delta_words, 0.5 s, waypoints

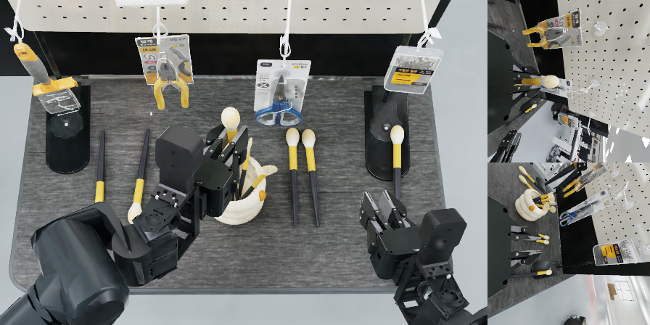R 203 985 349, -25 38 89, 96 22 18, 23. L -13 853 400, 44 32 84, 90 -10 -43, 13. Camera 1143, 0 92 39, 100 0 0

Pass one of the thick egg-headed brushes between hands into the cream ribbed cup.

R right 52 down 37 away 31 tipnear 10 cw 4 tipright 6 open 1 L left 3 down 37 away 8 tipaway 2 ccw 4 close 13
